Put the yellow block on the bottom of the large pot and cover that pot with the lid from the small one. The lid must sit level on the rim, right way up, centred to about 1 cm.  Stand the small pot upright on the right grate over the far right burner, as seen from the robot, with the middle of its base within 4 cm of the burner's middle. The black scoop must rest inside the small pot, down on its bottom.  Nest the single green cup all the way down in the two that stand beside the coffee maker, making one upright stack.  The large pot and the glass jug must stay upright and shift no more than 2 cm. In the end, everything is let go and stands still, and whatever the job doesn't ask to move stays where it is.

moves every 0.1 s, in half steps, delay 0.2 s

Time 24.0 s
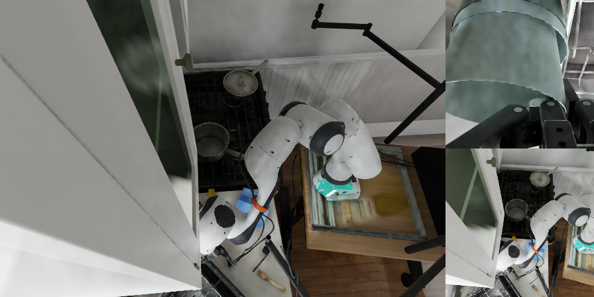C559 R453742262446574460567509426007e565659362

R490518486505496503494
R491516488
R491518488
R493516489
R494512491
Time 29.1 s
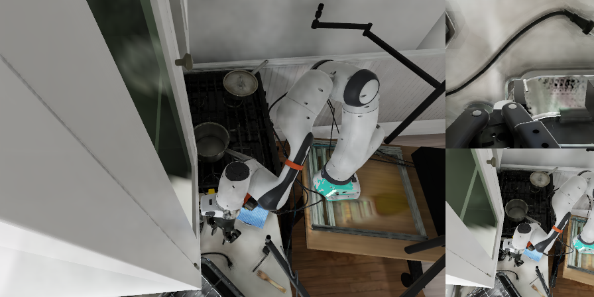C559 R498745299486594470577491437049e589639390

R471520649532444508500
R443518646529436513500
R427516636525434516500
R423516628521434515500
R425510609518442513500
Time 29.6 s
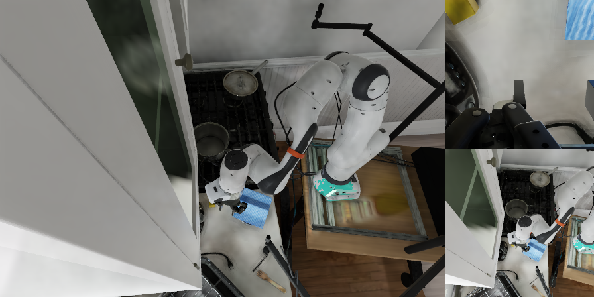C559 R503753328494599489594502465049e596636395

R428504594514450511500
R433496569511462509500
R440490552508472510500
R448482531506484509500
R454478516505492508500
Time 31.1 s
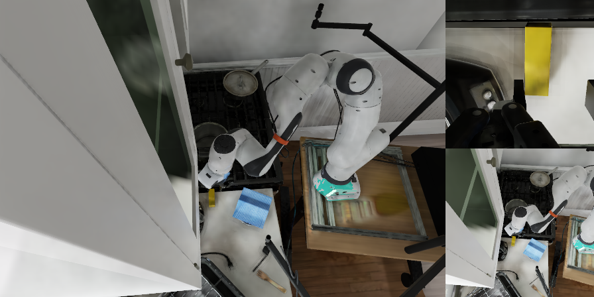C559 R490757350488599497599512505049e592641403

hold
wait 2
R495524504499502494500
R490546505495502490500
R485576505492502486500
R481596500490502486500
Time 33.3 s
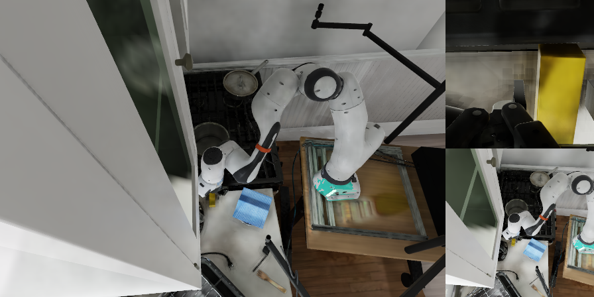C559 R487782350496600493600504504049e576655407

R504502500
R504502500
hold
hold
hold
hold
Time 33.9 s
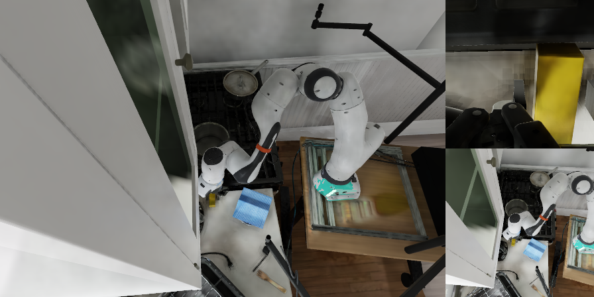C559 R487782350496600493600504504049e576656407

R499498502500502500460
R499498502500502500460
R499498502500500500460
R499498502500500500464
R499498502500500500472
R499498502500500500473
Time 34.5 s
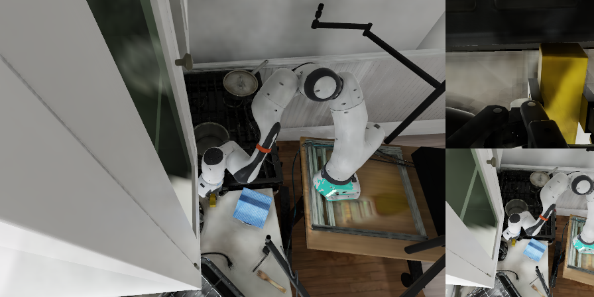C559 R487782349496600493600504504028e576655407

R499498502500500500473
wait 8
R500474500
R503450499
R503400502
R506360509501502498490
R501338540505506496490
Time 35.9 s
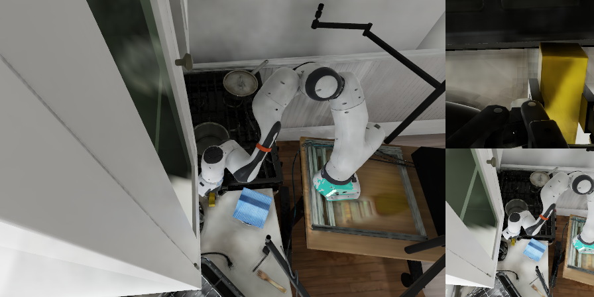C559 R486779349495600492600506503028e578654407

R493334568508512495490
R485344599508518495490
R482356616506522494490
R487384638503522492490
R495408652500522493490
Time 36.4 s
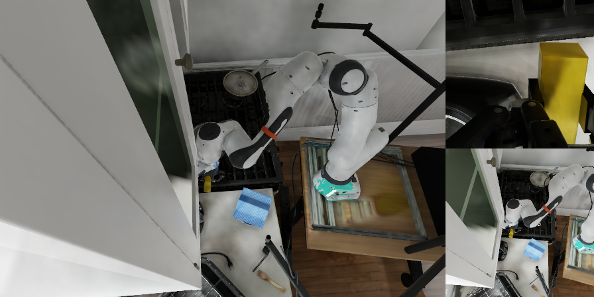C559 R482751359494600494600506494028e590643405

R504444660498522492490
R512468663494520491490
R516484644494516491490
R516490625494514491490
R513492588493510493490
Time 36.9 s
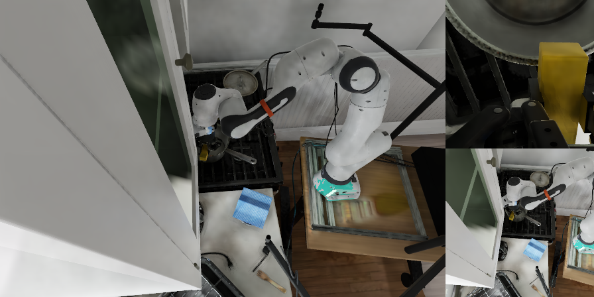C559 R480738389495600496597504477028e598639406

R510492560493506493490
R506492528494502494490
R505494508493498496490
R503494495493496496490
R504496493493496496490
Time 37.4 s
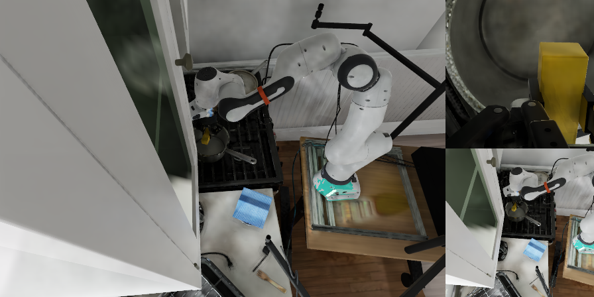C559 R482738406496600497595503470028e600640408

R504496493493496496490
R504496493493496496490
R504496493493498496490
R501498494495498497490
R499498494
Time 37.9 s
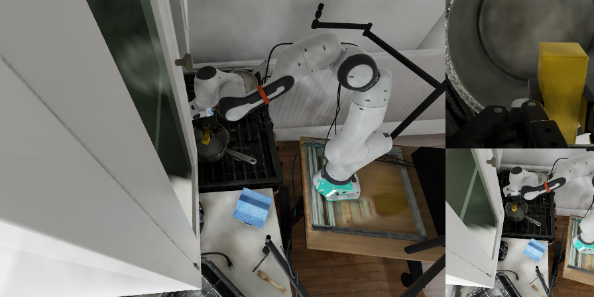C559 R482737406497600495596502471028e600640409

R498500496
R498500496
R498500496
hold
hold
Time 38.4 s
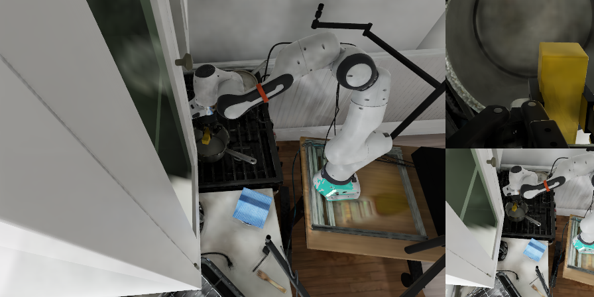C559 R482737406498600493596500472028e600640410

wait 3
R504522509
R505542515
R506580525
R506612532
R502630527
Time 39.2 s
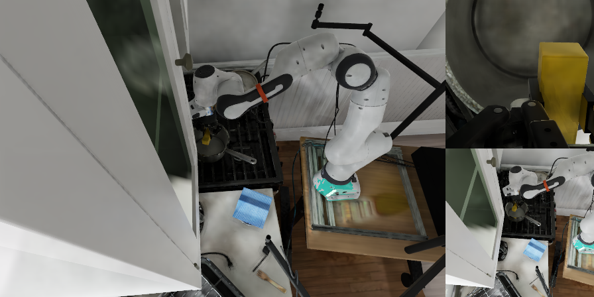C559 R483739406499600493596499472028e599641411

R500634519
R497624508
R493614500
R493592496501502506490
R493574496503502507490
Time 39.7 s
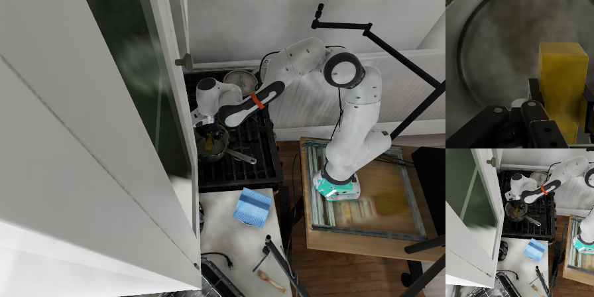C559 R484760411500600492596497472028e595647417

R493546496504502505490
R494526499504502505490
R494512499504502505490
R494508499506502506490
R494508501506502506490
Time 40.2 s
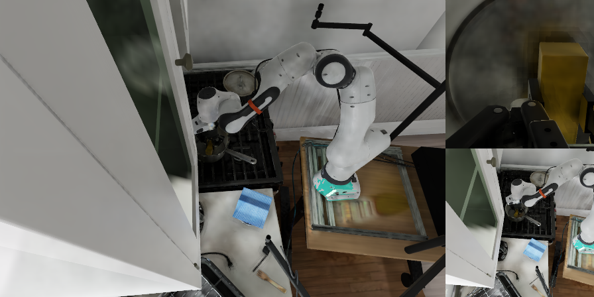C559 R484770410500600491596497473028e591652420

R496508500504502505490
R500508500
R503506499
R503504499
hold
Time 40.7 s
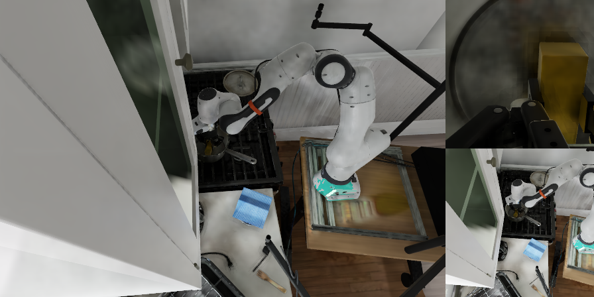C559 R483771410498600492596499472028e591652420

hold
hold
R501496503
R501496503
R501496503
R501496503
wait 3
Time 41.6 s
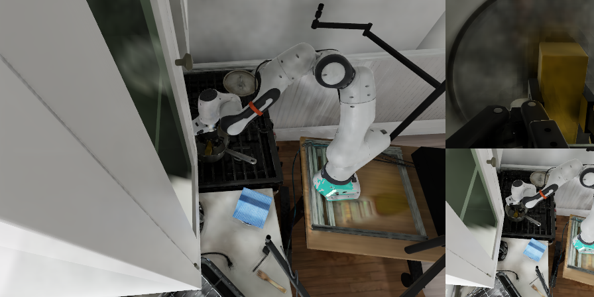C559 R483771410498600493596500472028e591652420

hold
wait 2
R503500499500500500514
R503500499500500500513
R503500499500500500513
R503500499500500500506
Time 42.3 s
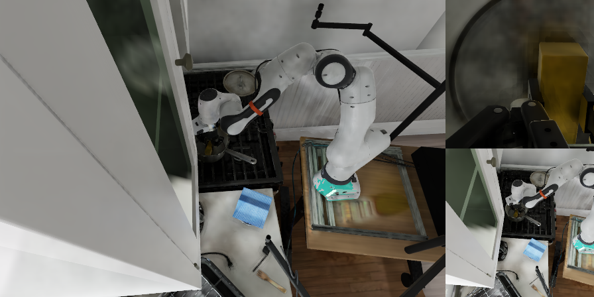C559 R483771410498600493596500472031e591651419

R501478498
R501458498
R502412497
R505370496
R510348506
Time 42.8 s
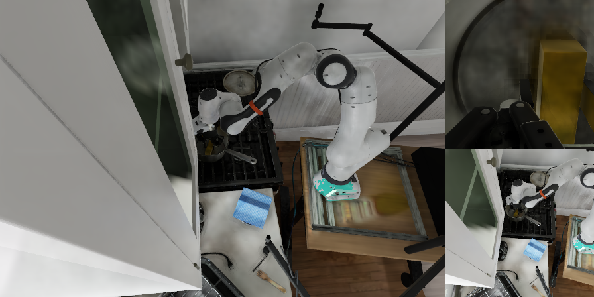C559 R483768411497600494596501471040e592650418

R513340520
R528366550501494498500
R537394577499492497500
R552428613498490499500
R561448637497490501500
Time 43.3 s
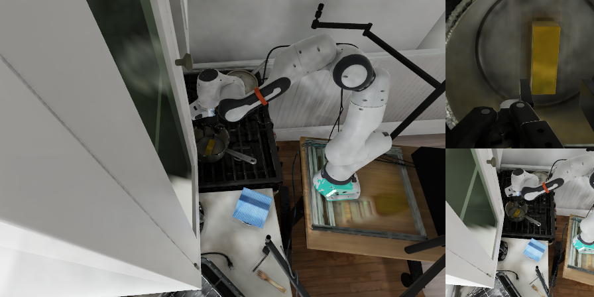C559 R484744413497600496596502471040e600641410

R565458649497488501500
R568462653497488501500
R565460649496488502500
R563458645496488502500
R562456647496488502500
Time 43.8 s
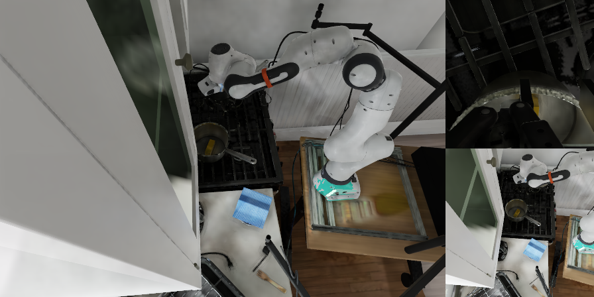C559 R495736441497600499597503475040e608637408

R561456648496486502500
R559458647496486502500
R558460649496486502500
R555464647495488504500
R550470647495488504500
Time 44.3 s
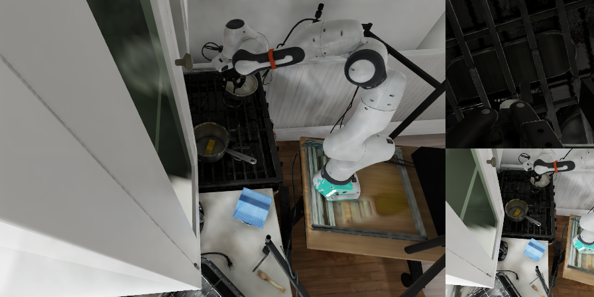C559 R508729470497600502598503480040e613637411

R543478632493488503500
R536486616493488503500
R522494589491490504500
R516498569491490504500
R506502544492492502500
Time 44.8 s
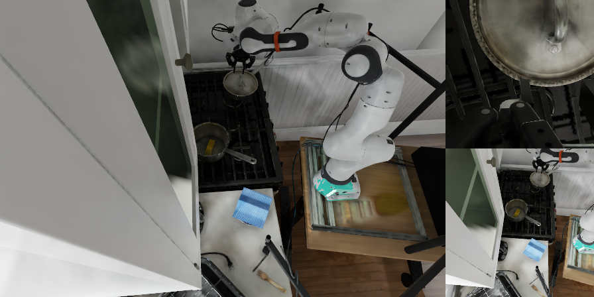C559 R519723494496600504599504485040e615640417

R500506526492494502500
R498508515494494501500
R495510511494496501500
R496510510494496501500
R498510511494496501500
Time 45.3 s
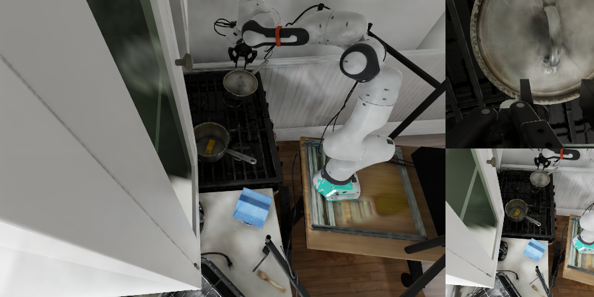C559 R521722500495600503599505486040e616643421

R498510511494496501500
R497508508494498501500
R495504504
R496500500
R497496498
R499494497
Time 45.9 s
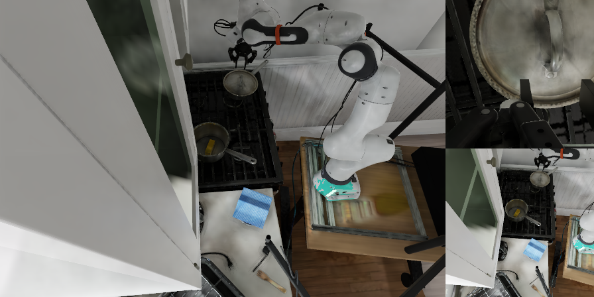C559 R520724501495600500599505488040e616645424

R502496497
R504498498
R506500499
R506500499
R506500499
R506500499
R506500499
R512522507500496496500
R519542514501494494500
R522576521501490491500
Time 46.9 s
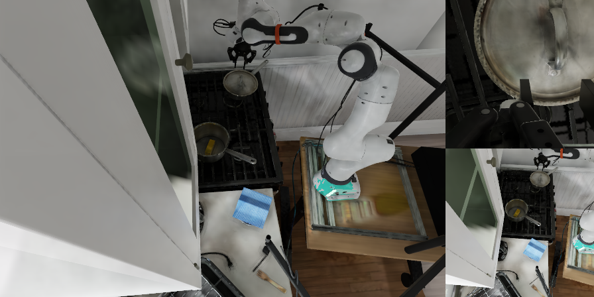C559 R520723501494600499599506488040e615645425

R522604525501486491500
R509614520499488494500
R496614514500492500500
R488594509500496504500
R485576505
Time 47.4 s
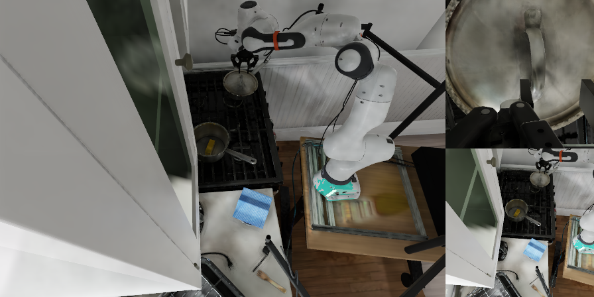C559 R526736504502600500600498493040e615648428

R486546503
R485526502
R485514502
R485510502
R486510503
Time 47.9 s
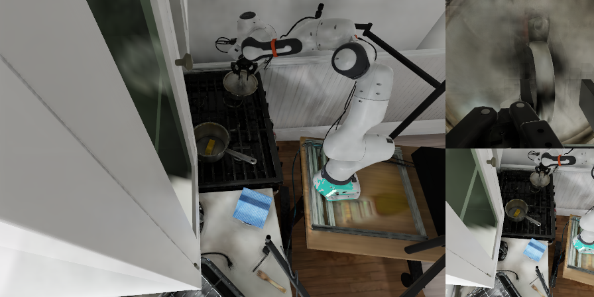C559 R526746505501600499600498494040e615651431

R488510504
R491510504
R494508501
R496506500
R497504501
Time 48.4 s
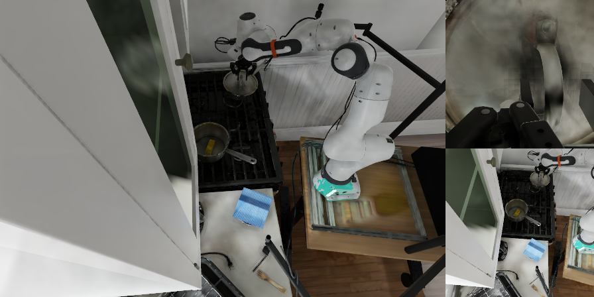C559 R524747505500600500600500495040e614651431

hold
hold
hold
hold
R500498500500500500460
R500498500500500500460
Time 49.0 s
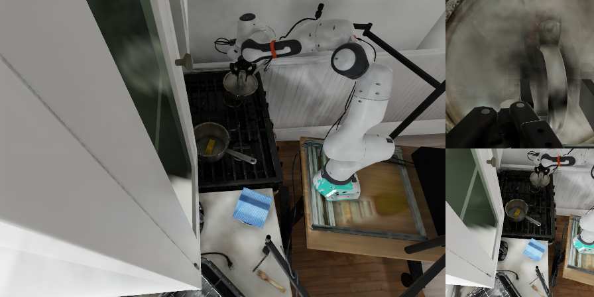C559 R524748505500600500600500495040e614651431

R500498500500500500463
R500498500500500500472
R500498500500500500482
R500498500500500500488
R500498500500500500488
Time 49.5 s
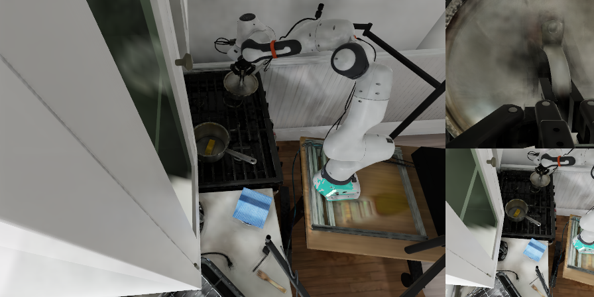C559 R524748505500600500600500495012e614651431

R500498500500500500488
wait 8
R500476500
R500454500
R496422491
R495396481499498497490
R485406444498492496490
R473424410495486497490
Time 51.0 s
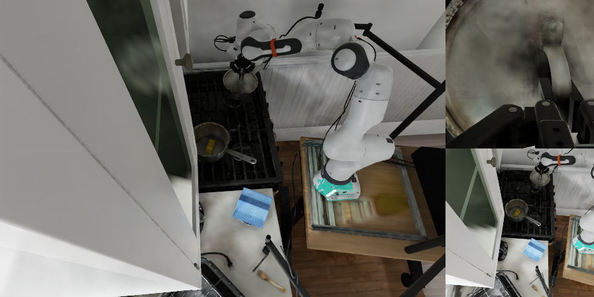C559 R523743506499600501600501495012e614650430

R460456371495480497490
R452482346494474494490
R451496328494472494490
R452502324497472493490
R453500329499472494490
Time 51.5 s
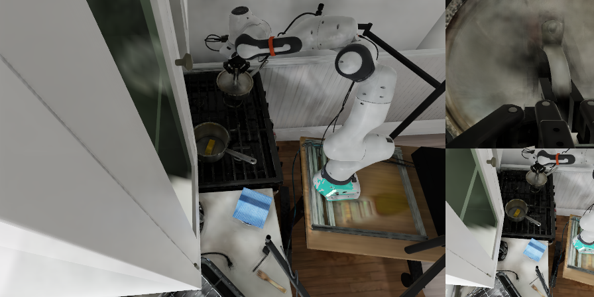C559 R514733489500600500600500504012e612645423

R452500334500474496490
R452498338499474497490
R449500339499476497490
R447500340498476499490
R445500339498478499490
